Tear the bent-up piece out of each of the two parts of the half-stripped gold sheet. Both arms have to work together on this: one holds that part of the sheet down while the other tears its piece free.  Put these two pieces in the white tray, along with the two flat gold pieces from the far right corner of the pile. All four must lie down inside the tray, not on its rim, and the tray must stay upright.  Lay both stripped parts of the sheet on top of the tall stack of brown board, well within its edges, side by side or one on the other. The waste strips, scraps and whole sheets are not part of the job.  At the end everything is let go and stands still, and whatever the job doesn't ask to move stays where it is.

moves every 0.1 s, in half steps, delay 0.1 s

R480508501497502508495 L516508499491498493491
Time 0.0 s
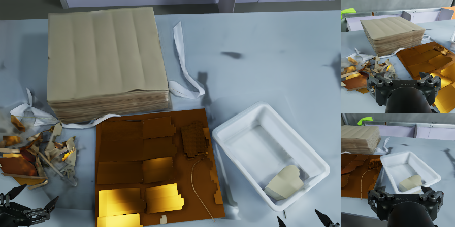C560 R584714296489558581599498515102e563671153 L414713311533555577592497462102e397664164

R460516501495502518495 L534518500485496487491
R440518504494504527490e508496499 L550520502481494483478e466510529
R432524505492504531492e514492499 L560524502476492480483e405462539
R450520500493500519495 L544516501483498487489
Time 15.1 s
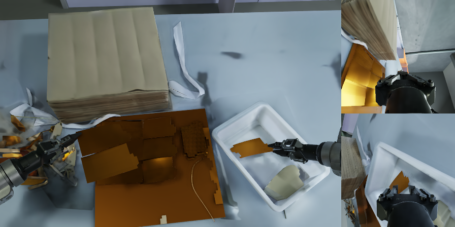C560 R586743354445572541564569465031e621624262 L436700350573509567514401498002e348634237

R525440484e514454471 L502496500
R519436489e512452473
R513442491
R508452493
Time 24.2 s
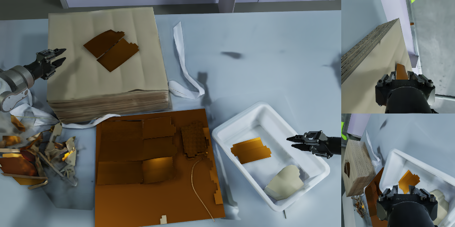C560 R592720350445572542564569465031e623606256 L410701429536536586524407528034e371664273

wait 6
L518500477498502502500
L537502453496502502500
L548502440494504502494
Re487484519 L554500440494506502494
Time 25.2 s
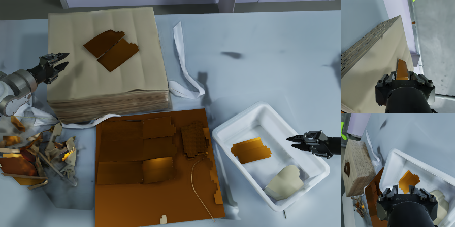C560 R592720350445572542564569465031e623605256 L416703422536539585525408531032e368664269

Re486482523 L552498442496506502495
R485504489 L550500440496504502494e485506463
R469502484502504502500 L550502438496504502495e487508463
R456500479504504506500 L552500440496504500500
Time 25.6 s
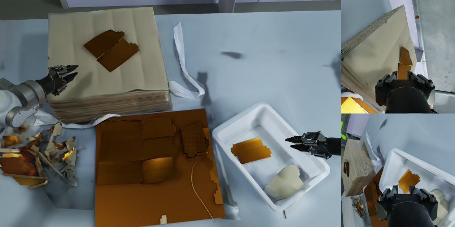C560 R587720349445572543563569466031e623603255 L427703408537542582527410534024e364663261

R448502470504506506500 L550500440496504502495
R439504466504506506500 L548500440496504502495
R431502463505506508500 L550500440494506502500
R433502463504506506500 L548502440494506502495e496508474
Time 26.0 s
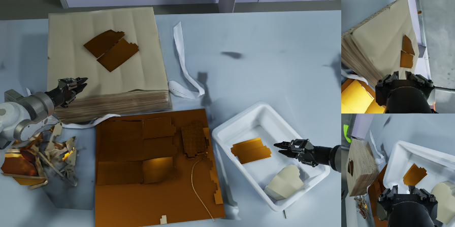C560 R578721344445569548560572466031e625604249 L435704398539546580529412536020e362663256

R431502463504506506500e519518455 L548500440496504502500e498514472
R431502463507506508500e519526453 L550502440496502500500
R429502463507508508505 L552500440496504500495
R429506461505506508505 L548502440494504502495
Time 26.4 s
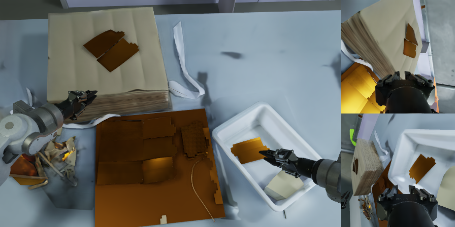C560 R563721338446564555556576467034e628608240 L445704385539549578531413539014e361663251

R427504461505506508500 L548502440494504502500
R433508459504506506500e510530473 L550502440496506502500e501510482
R431508457503504508500e508534475 L549506436494506502500e505516482
R431506461505506508500 L550502440494504500500
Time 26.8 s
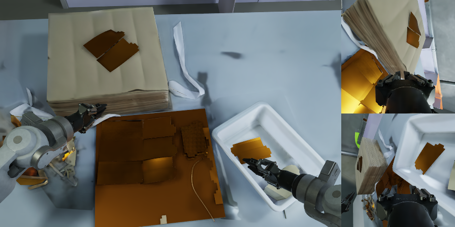C560 R551722332447560560552579468036e630612237 L454705373541553574533416542011e361664248

R429506461504506506500 L550504442496504500495
R427508455503506508500 L550514442494504502495
R427508455503504508500e499522518 L550522440492506503500
R427512457503504508505e496528526 L543536453494508502496
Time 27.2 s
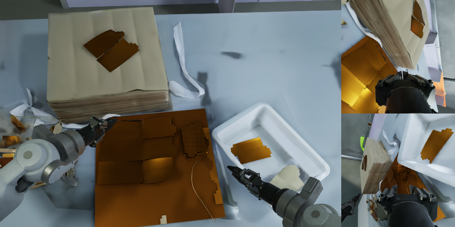C560 R538722326448555565548582469036e629617240 L464708362542557571536418544002e362667247

R427514461505506508505 L533556463492508503500
R425516461504504506500 L530564468492506503500e520532493
R425526467502500506500 L517570483492506505500e522532494
R426532475503500508500e480560558 L509578491492506503500
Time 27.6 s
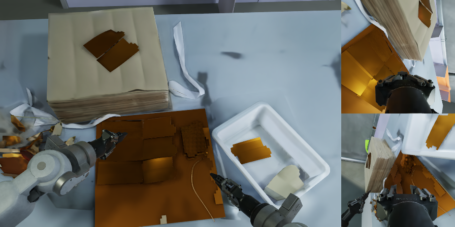C560 R526724322449550569544585471040e627623247 L470718357545560566539420546000e365671246

R430538481505500508500e479574548 L500580502492504505500
R437546489505500508500 L500580502492506505500
R444546496504500506500 L500572504494506502500
R454542499504500504500e476566524 L496564506494504502500
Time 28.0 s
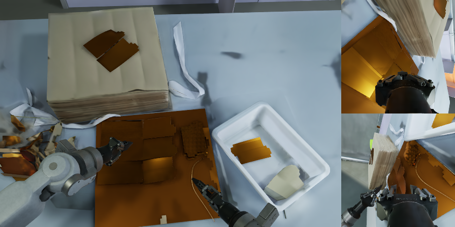C560 R513730321447545572540588475040e623635256 L471733357546564562542423547000e368675247

R462534497e484560505 L498554504496504502500e518522501
R482526495 L496532504e514516497
R480518495502498502500 L496526502498500502500
R480520497 L496524504
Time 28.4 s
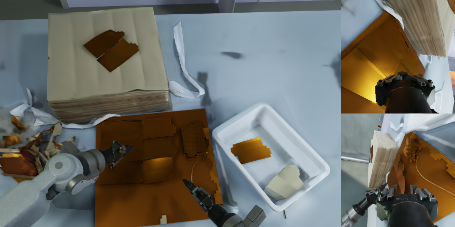C560 R508735322446542573539589477040e620645257 L471740358546565560544424548000e371679247

R478520496500498504500e492534495 L500526500498502502500
R482516495e495534486 L498526498
R490518495 L498520502
R487514493502500500500 L498518500498502500500
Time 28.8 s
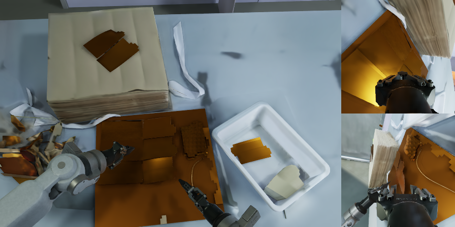C560 R506737323446541573538590477040e619649257 L471744358546566559545425548000e372679248

R485512493 L500516500
R483514491e494522494 L498516500
R484512495500498502500e495524490 L500516500498502502500
R491510493 L500512498
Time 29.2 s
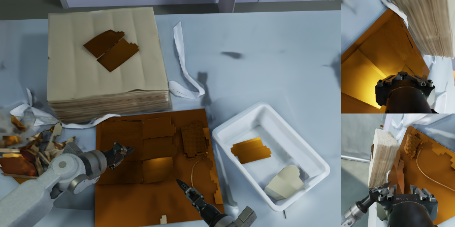C560 R504738323446540574537590478040e618652256 L471746358547566558546425549000e372680248

R495508492 L498508500
R493506490 L498506498
R493506490 L498506498
R493506490 L500506498
R493506490 L500504498
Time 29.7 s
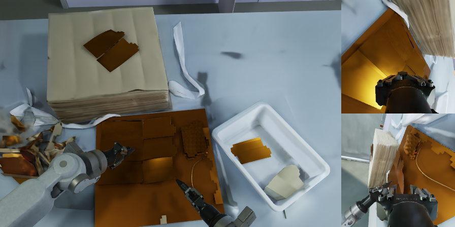C560 R504738323446540574537590478040e618653255 L471747358547567558546426549000e373680248

R496504494
R498502498
hold
hold
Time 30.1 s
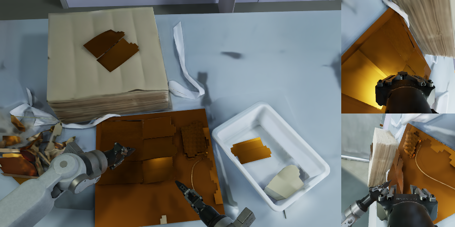C560 R503739322445540573537590478040e617654257 L471747358547567558546426549000e373680248

hold
R491506511 L498514500
R482510523 L496526500500502500500
R475514536500502502500 L496530500
R471518540e477538510 L496528500
R474516532e480536501 L500522498
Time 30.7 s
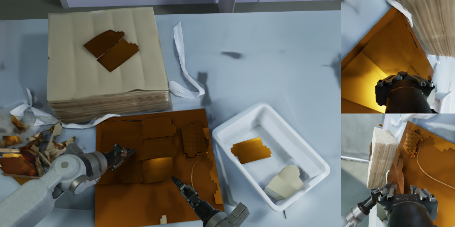C560 R498742328445540574537590478040e614657260 L470752358547567557547426548000e374681248

R482514527 L502518498
R485512521 L500510498
R487510517 L498510496
R492506507500500498460e495514492 L498510494
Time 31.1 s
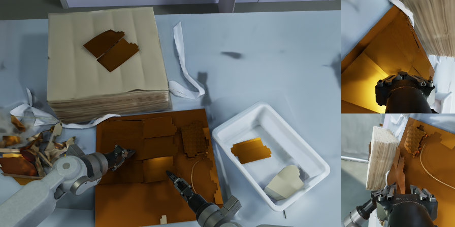C560 R495744333446540574537590478035e611662261 L471753359548566558546425547000e374682248

R498502502500500500460e499510490 L498510494
R502502498500502502471 L498510494
R502500500500500500491 L498510494
R500498500500500500495 L498510494
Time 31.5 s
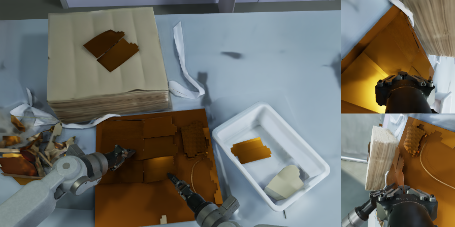C560 R495745333446540574536590478005e611663260 L471753359548566558546425547000e374682248

R500498500500500500495 L498510494
R500498500500500500495 L498510494
R504494498 L498508494
R508490497 L498508494
R510482495 L498508494
R514480493 L498508496
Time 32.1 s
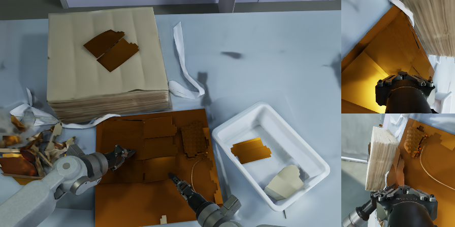C560 R497742333446540574536591478005e614660257 L471753359548566558546425547000e374682248

R522466492e527484464 L498508496
R523452490e533478455 L498508496
R538438495 L498488496
R546436497500504502496 L498470496
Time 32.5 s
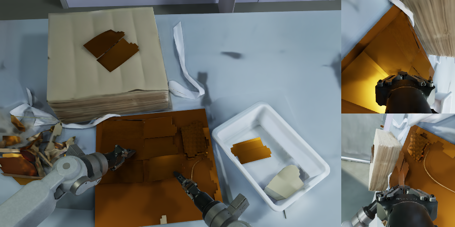C560 R503732331446540574537590478004e620654250 L470753358547567557547426549000e374681248

R565436509500506502496 L511444491502494496514
R573438511498506502496 L530420494507488491507
R575444515500508502496e533452433 L553432486511484487511e519526464
R563450511500508502496e526462438 L561454482513480485506e535542455
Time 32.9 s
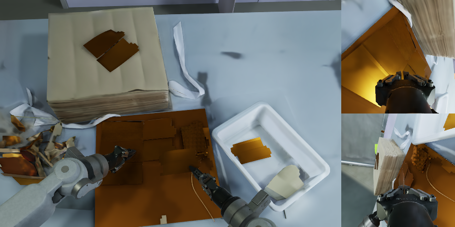C560 R515722333449539576534591476004e626645242 L473744356544565562541424551008e375683244

R553462506498506502496 L558472476509480483505
R549464506 L559470480511478483511
R547464509500504500496 L563470477513474483510
R535474507 L555476478507484485507
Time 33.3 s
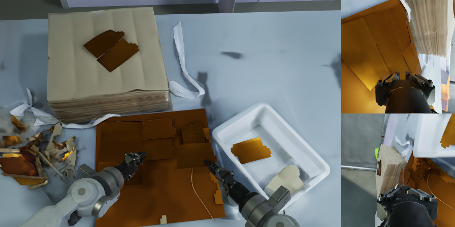C560 R526714335451540577533591474004e629639233 L484742350538557573524418552020e382690236

R512488503 L543474485507486487511
L534472496511482489510
L543478483507486487507e553532458
L527478492507488491500e549526460
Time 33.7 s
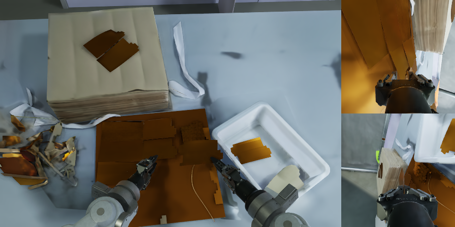C560 R527713335451540578533591474004e630637231 L492741346534551579512415550031e391697229

L516478501506490494500
L512482505506492494505
L512484505506492494505
L510492501504492496500e536514469
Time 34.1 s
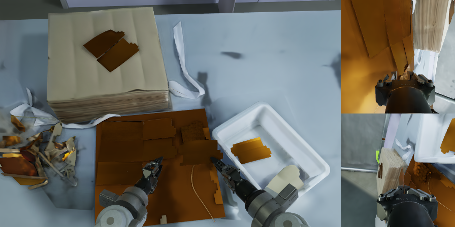C560 R527713335451540578533591474004e630637231 L495740345531549582507413549035e398700223

L508490503504494496500e538512467
L506492502504494496500
L502490506506494496500
L504490506504494496500
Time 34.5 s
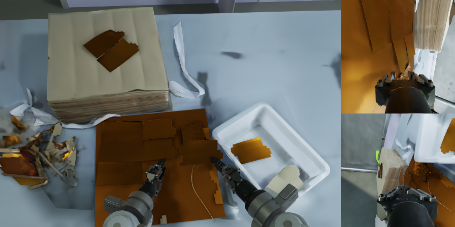C560 R527713335451540578533591474004e630637231 L497740344529547583504413548036e403701219

L500490506e519504487
L499488508e513504489
L495488510
L495486512
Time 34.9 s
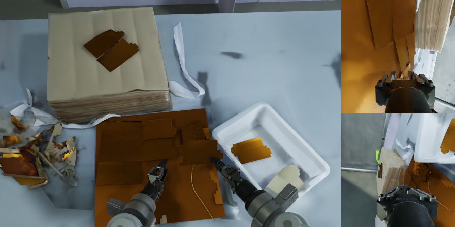C560 R527713335451540578533591474004e630637231 L498741343529548583503413549036e405702217

L497484512
L495486512
L497488508
L500490506
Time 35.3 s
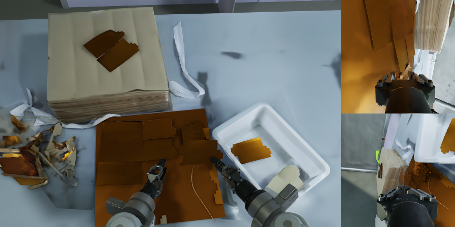C560 R527713335451540578533591474004e630637231 L497740344528547584502412548036e405702217

L500492504
L500496502
hold
hold
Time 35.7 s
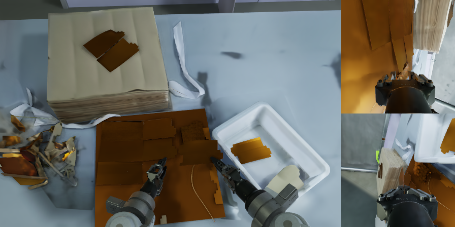C560 R527713335450540577532591474004e630635230 L498739345529546584502412548036e406702218

hold
R527500510498496500496 L505510510
R552500522496490500496 L510520521500502500500
R577500538498490496496 L510528525
R579500538500490496496 L508530525
R577498536500490496496 L510528523
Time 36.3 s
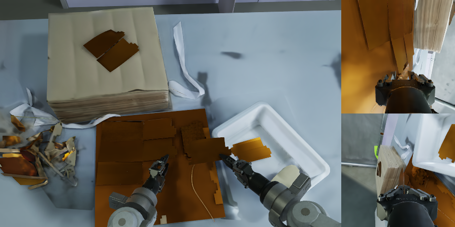C560 R537713339444542571535590474004e631633228 L500743349529546584502412547036e408703220

R579500536498490496496 L507524520
R579498538500490496496 L505520518
R577500538500490496496 L505518516
R577500538498490498496 L505514514
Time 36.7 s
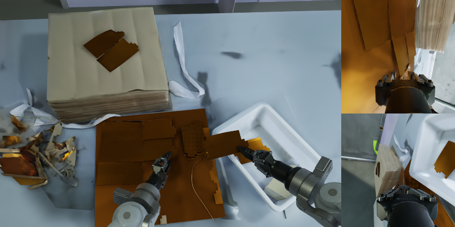C560 R553713345437544564539589476004e631631228 L501746353529546584502412547036e411705224

R575500539498490498496 L503514510e495500520
R575500539500490496496e495518518 L503510510e491500521
R573504537498490496496e494522525 L500510504500502502464
R575508537498490496496 L500508500500502502464
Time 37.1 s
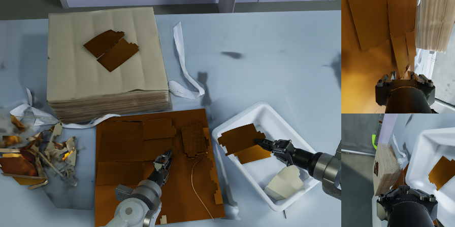C560 R566713351432547557542588478004e630632234 L502747355529546584502412547016e411705227

R573512535498490496496 L500508498500502502476
R563528536496494494496 L502506498500500500494
R556554528491496489496 L500510496
R543554519491496489496 L500510494
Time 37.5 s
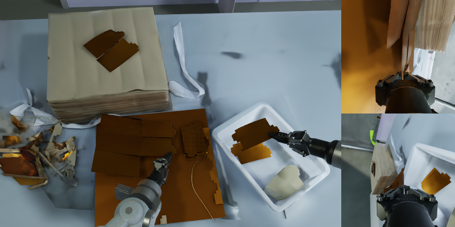C560 R576718356431550552545586478004e628631244 L502746356530545584502411546005e410705227

R529560516493498486496 L499498492502500500500
R517572513493500486496 L499486490508500497496e485496491
R506556506493500492496 L497484492508502497496e485494493
R504554500494500494496 L498462494512500495496
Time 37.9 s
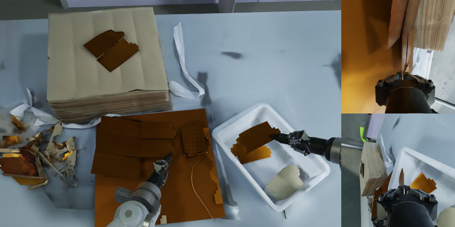C560 R579729359434557549552582475004e625630254 L502745354530542585502410544005e409704225

R500558502496500494496e483510537 L498440494519500491497
R500554498493500490514e484500533 L498426496519500491497
R507540491491500487500 L494424500516500495500
R510520497493500490500 L498422504516500495500
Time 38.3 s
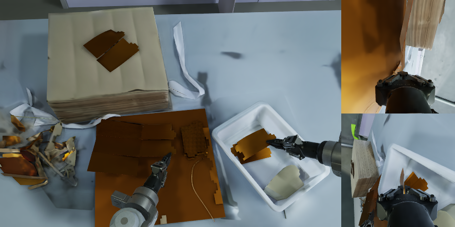C560 R581738359438563547557577471014e622631259 L502734352533531589498406534002e406703221

R504522494493498492495 L496422504516498495500
R506526494493500490493 L496418502516498493499
R508522495493500490495e491486519 L498420504514500493499
R504518496493500492500e491482521 L496422504514500495499
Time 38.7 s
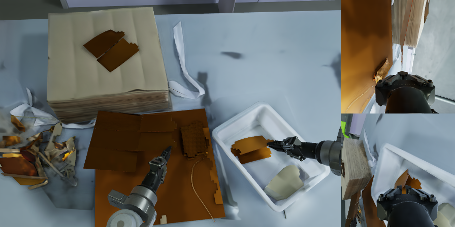C560 R582743357442569543561572466010e622630261 L501719352534521592494403525002e405702219

R504518496495498492500 L496416502516498495499e507500483
R506516496495498492500 L496422502514498495499e509500481
R504510496498500494521 L500426500514500493499
R502502500500500498521 L496424502514500493499
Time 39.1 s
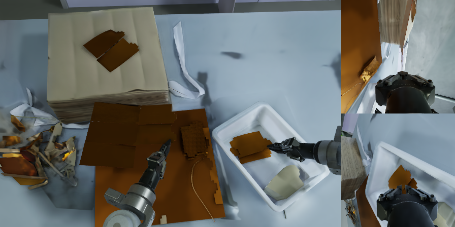C560 R582745357445573541564568465016e621628264 L501707352534514593491402518002e405702218

R500502498500500500515e495490512 L498448502510500497499
R502504498e493490513 L496472504
R508496493 L498488502
R513486491 L498490502
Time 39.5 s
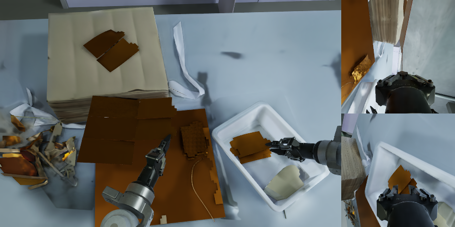C560 R583744356445573541564568465031e621626264 L501702352534510593490402515002e404702218

R521478486 L498490502
R525474482 L498490502
R527458480 L498490502
R527444480e514456473 L498492502
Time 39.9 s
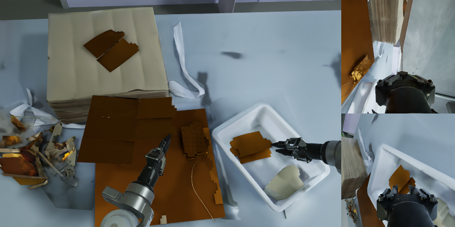C560 R587738353445573541564568465031e623622259 L501701352534510593490402514002e404702218

R519438487e510454475 L498496502
R511446489
R508456493
R506464494
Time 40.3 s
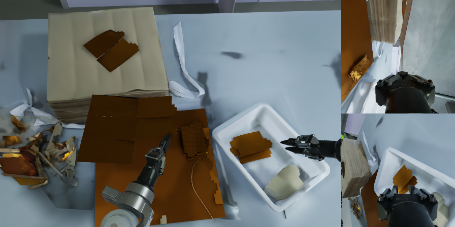C560 R590726351445573542564568465031e625614255 L501701352534509594490401514002e404702218

R506480494e491464513
R504484494e491470513
R504486496
R504484498
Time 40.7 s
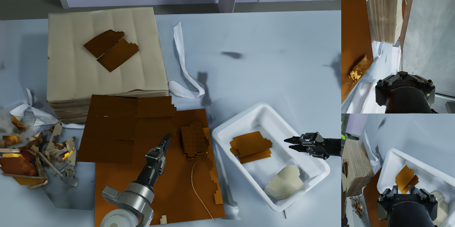C560 R591723351445573541564568466031e624610255 L501701352534509594490401514002e404702218

R504486496
R506490494e493476511
R506490496e489474513
R506490498
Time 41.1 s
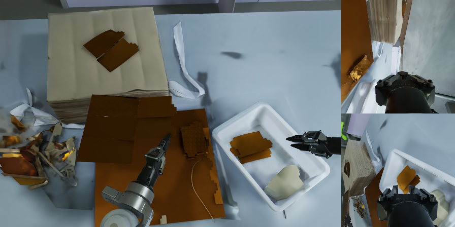C560 R591720350445573541564568465031e624607254 L501701352534509594490401514002e404702218

R504490498
R502494498
R504498496e493486513
R504502496e491488513
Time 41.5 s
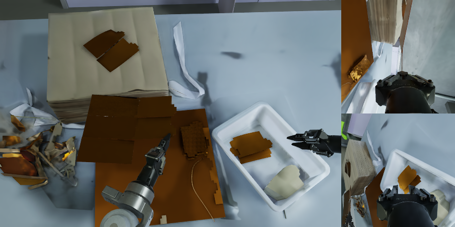C560 R592719350445572541564569465031e623605255 L501701352534509594490401514002e404702218

R504502498
hold
hold
hold
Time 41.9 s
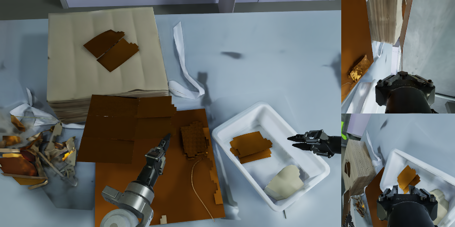C560 R592719350445573541564568465031e623604256 L501701352534509594490401514002e404702218

hold
hold
hold
L486498525500498498499
